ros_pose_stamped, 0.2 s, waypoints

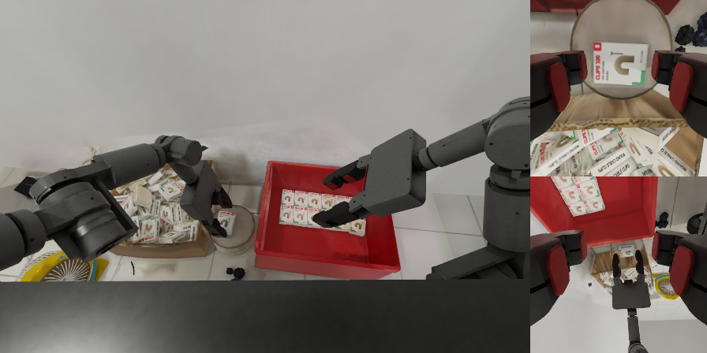R 494 -172 450, 17 46 -87, -94 35 0, 106. L 574 174 158, -2 -21 -98, -99 15 -2, 106. Base. Camera 138 2 1100, 56 1 -83, 0 -100 -1
right_pose: {position: {x: 0.4943, y: -0.1715, z: 0.4500}, orientation: {x: -0.553, y: 0.793, z: 0.144, w: 0.209}}
right_gripper: {position: 0.1060}
left_pose: {position: {x: 0.5741, y: 0.1742, z: 0.1584}, orientation: {x: 0.649, y: -0.754, z: 0.074, w: 0.074}}
left_gripper: {position: 0.1060}
base: {forward: 0.0000, left: 0.0000, turn_left: 0.000}

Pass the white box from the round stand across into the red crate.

right_pose: {position: {x: 0.4933, y: -0.1713, z: 0.4482}, orientation: {x: -0.553, y: 0.793, z: 0.144, w: 0.209}}
left_pose: {position: {x: 0.5728, y: 0.1743, z: 0.1484}, orientation: {x: 0.649, y: -0.754, z: 0.073, w: 0.075}}
base: {forward: -0.0001, left: -0.0003, turn_left: -0.001}
